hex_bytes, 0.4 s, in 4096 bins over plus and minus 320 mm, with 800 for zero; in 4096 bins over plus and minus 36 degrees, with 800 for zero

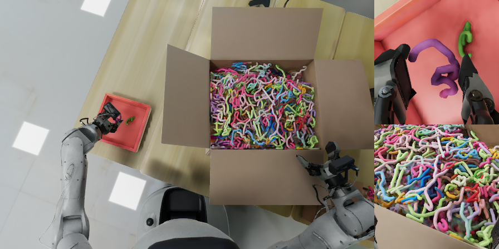R 453 789 55, -36 26 89, 93 1 37, 121. L -324 1029 213, 34 75 57, 69 22 -69, 47. Camera 1123, 1 99 17, 100 -1 0

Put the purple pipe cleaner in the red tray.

8008008008008008000007B081C85F7FF7FE7FEFA0
